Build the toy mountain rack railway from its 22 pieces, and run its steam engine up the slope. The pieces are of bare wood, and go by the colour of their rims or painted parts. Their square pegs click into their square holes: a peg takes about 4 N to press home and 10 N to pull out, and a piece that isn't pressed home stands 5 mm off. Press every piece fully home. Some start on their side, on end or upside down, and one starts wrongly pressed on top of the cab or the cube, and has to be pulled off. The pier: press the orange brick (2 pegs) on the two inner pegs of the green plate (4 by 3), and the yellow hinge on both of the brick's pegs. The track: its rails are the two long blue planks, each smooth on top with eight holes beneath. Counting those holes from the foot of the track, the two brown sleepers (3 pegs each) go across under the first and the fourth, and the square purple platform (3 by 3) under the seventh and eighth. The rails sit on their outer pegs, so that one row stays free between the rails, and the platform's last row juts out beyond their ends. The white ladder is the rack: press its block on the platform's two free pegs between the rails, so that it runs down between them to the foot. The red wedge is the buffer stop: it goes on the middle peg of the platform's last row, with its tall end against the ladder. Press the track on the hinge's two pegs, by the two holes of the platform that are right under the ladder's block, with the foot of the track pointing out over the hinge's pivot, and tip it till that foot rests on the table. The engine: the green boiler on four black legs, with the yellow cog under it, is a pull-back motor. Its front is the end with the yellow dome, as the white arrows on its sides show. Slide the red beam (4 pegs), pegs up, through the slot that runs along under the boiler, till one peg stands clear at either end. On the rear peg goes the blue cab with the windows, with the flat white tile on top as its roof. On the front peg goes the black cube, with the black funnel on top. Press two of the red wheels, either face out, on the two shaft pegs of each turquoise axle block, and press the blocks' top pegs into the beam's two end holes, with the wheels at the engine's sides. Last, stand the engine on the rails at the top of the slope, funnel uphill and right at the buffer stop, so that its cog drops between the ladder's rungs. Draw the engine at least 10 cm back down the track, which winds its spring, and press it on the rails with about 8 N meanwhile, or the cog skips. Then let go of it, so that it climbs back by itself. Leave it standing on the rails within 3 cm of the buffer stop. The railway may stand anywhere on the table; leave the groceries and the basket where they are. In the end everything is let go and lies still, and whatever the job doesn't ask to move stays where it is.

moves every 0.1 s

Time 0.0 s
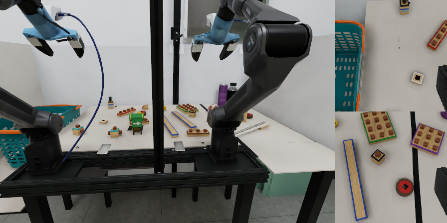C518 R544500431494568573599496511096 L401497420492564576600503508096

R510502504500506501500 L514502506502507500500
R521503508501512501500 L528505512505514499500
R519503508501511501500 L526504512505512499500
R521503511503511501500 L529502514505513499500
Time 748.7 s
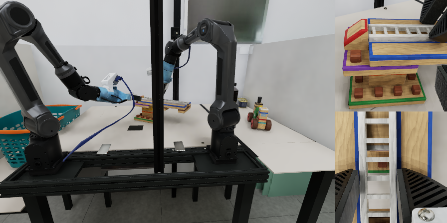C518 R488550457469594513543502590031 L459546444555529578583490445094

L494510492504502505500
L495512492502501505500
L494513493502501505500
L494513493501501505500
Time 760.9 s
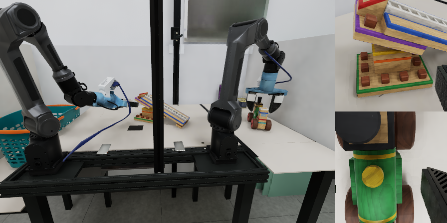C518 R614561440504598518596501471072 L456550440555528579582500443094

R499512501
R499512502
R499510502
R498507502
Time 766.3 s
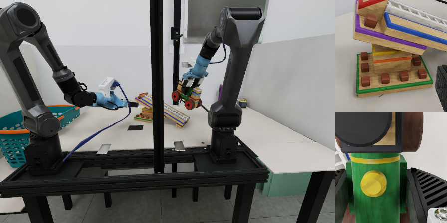C518 R524540453467588533570500571045 L456550440555528579582500443094

R458482504505486504490
R456483503505486504490
R457483503505486504490
R457483502504487505490
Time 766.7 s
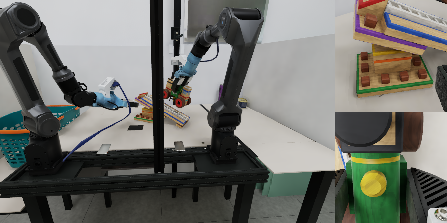C518 R511537453459587529558500582045 L456550440555528579582500443094

R461484502504488505490
R465486501503490505490
R471487501503491504490
R477487502503493504490
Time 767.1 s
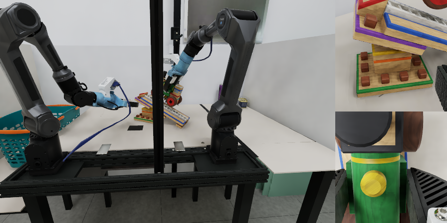C518 R501536452453585524548501588045 L456550440555528579582500443094

R481491503503495503490
R484494503502497503490
R486495504502498503490
R488495506503499503490
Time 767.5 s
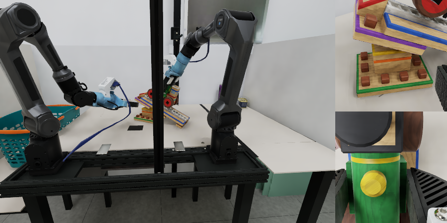C518 R497537451452585521544503590045 L456550440555528579582500443094

R488494507504499503490
R488494507504499503490
R489495507504499503490
R491494506503500503490
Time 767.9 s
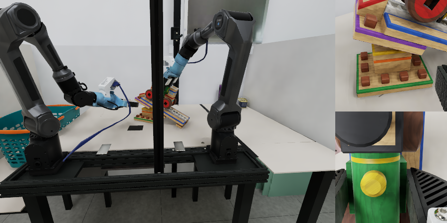C518 R494538452451585520542503591045 L456550440555528579582500443094

R494493506503500503490
R495492505503501502490
R496492505503501502490
R496492505503501502490
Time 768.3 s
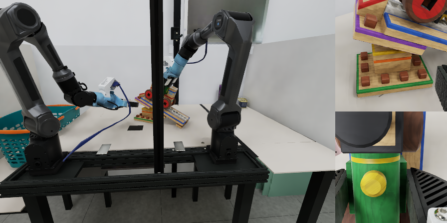C518 R494538452450584520541502591045 L456550440555528579582500443094

R497492505503501502490
R497493505502501502490
R498493504
R498494503
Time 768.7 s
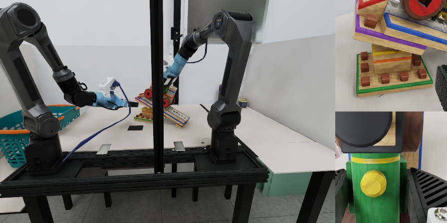C518 R493537453450584521542502591045 L456550440555528579582500443094

R499496502
R500498501
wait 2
R498500502501500501490
R496501503
R496502503
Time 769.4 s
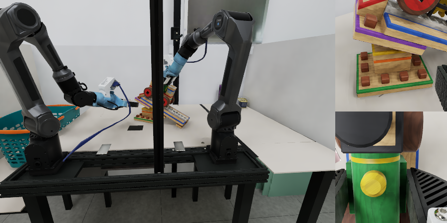C518 R492537454448582523542501591045 L456550440555528579582500443094

R496505502
R497506501
R497507500
R497508500
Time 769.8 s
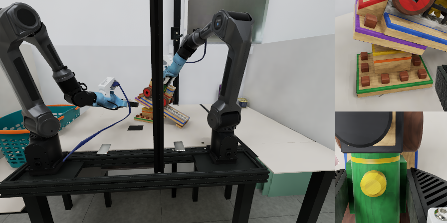C518 R492537455448582524543501591045 L456550440555528579582500443094

R497510500
R497510500
R497510499
R498509498
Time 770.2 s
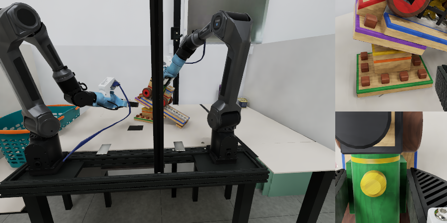C518 R490538456448582524543500590045 L456550440555528579582500443094

R499508497
R500508497
R501508497
R501508497
R501508497
R501507497
R501506498
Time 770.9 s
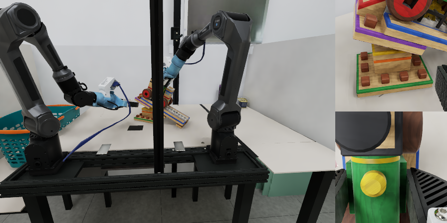C518 R490539455448582524542501591045 L456550440555528579582500443094

R500504498
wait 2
R499505497499499499490
R498510495497498498490
R499509495497499498490
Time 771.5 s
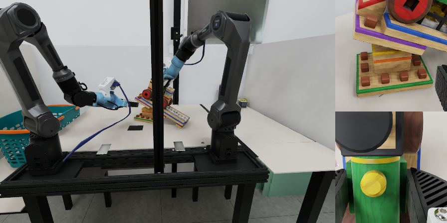C518 R490539455448582523542501591045 L456550440555528579582500443094

R499508495497499498490
R503510494497499498490
R506511493497499497490
R511515491497499497490
R516518489496499496490
R520520486496498496490
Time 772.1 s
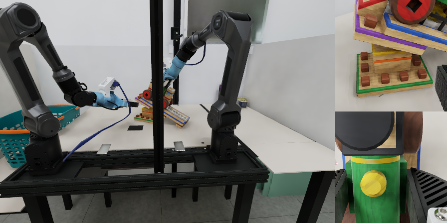C518 R491539455448582524542500591045 L456550440555528579582500443094

R522522484495498496490
R526523482495498496490
R528524481495499496490
R528524481495499496490
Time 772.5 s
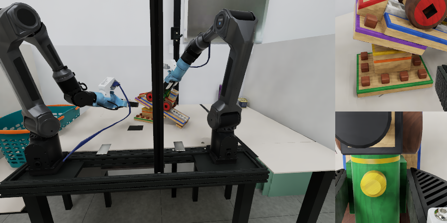C518 R496542452447581525542500591045 L456550440555528579582500443094

R528524481495498496490
R527523482495498496490
R527523481495498496490
R527523481495498496490
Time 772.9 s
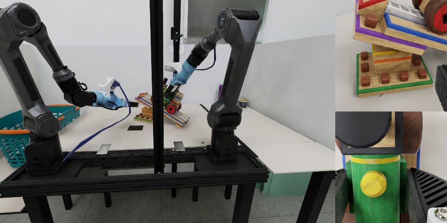C518 R501544450447581525542500591045 L456550440555528579582500443094

R527523481495498496490
R527523481495498496490
R527522481495498496490
R526522480495498496490
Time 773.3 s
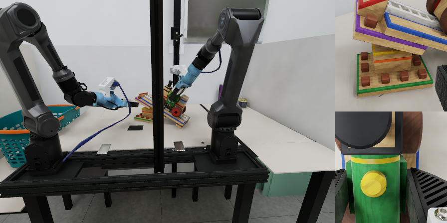C518 R508548447447581525543500590045 L456550440555528579582500443094

R526522480495498497490
R520519483496498497490
R519518484496498497490
R517518484495498497490
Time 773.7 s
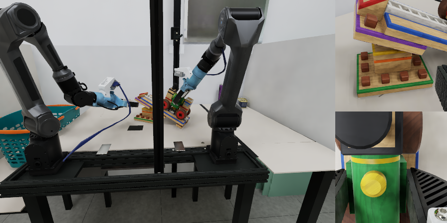C518 R513550445447581525543500590045 L456550440555528579582500443094

R517517484496498497490
R515516485496498497490
R512515486495498497490
R509513488495498497490
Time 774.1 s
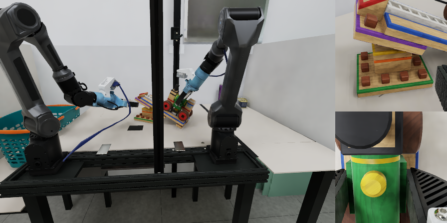C518 R515551444447581525543500590045 L456550440555528579582500443094

R504511489496498497490
R502509491496498498490
R499508492495498498490
R498507493496498498490
R498507493496498498490
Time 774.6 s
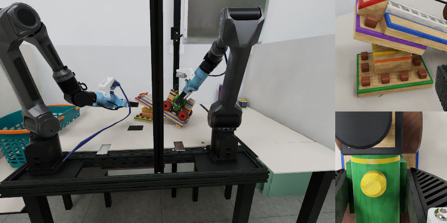C518 R514551444448581525542499591045 L456550440555528579582500443094

R499508492496498498490
R501509492495499498490
R502510492495499498490
R503510491495499498490
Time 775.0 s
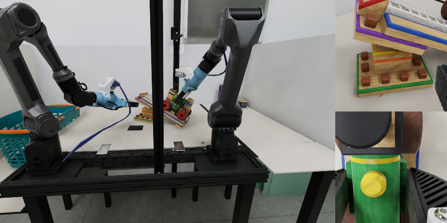C518 R514550444447581525542499591045 L456550440555528579582500443094

R504510491495499498490
R503509492495499499490
R503508494496499499490
R502508494496499499490
R501508493496499499490
R501507493497499499490
R502507493497499499490
R502508494496499499490
R502508494496499499490
R502507493497499499490
R502508493497499499490
R502508493496499499490
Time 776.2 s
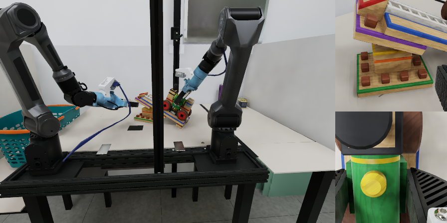C518 R514550444448582525542499591045 L456550440555528579582500443094

R500502497499499499540
R498496500501500500540
R498492501501500500540
R496485503502500501526
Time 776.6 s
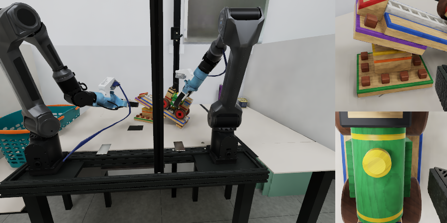C518 R515552443450583523541500591084 L456550440555528579582500443094

R496479504502500501511
R496473505
R495469505503500502500
R495467504503500502500
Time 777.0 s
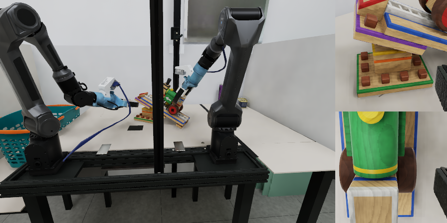C518 R514548444450584523542500591094 L456550440555528579582500443094

R495466503503499502500
R495466503502499502500
R495474502502499502500
R496482501
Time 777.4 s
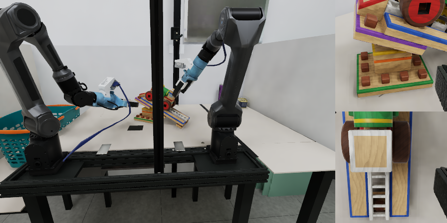C518 R514540446450583523542500591094 L456550440555528579582500443094

R496488500503499501500
R497489501503499501500
R497488501503500502500
R497488501503500502500
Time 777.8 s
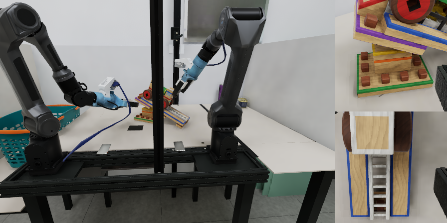C518 R514540445450583523542500591094 L456550440555528579582500443094

R497490501503500502500
R497493501
R498496501
R499498501
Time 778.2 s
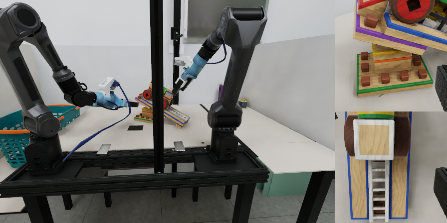C518 R513538446449582525542499591094 L456550440555528579582500443094

hold
hold
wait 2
R505497497498506498500 L487494497496497504500
R510494494497513496500 L475488494493494509500
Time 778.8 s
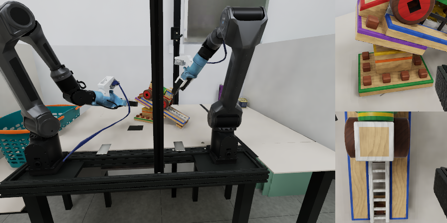C518 R513537445449582525543499590094 L456549440555529579582500443094

R514493493496517495500 L466486491490492511500
R515494493497517495500 L461487490489490510500
R515495494498515496500 L462488490489490508500
R515494495499516496500 L463487488489490506500
